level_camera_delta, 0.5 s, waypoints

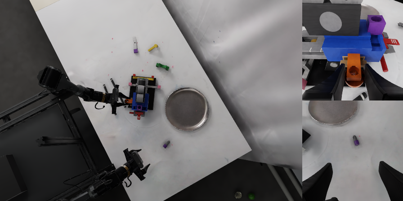R -38 1239 -90, 57 74 35, 53 -1 -85, 77. L -135 1358 218, 87 49 -7, -9 0 -100, 30. Camera 1442, 0 99 16, 100 0 0

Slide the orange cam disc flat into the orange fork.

R496508498498500504501 L501500498501500500497
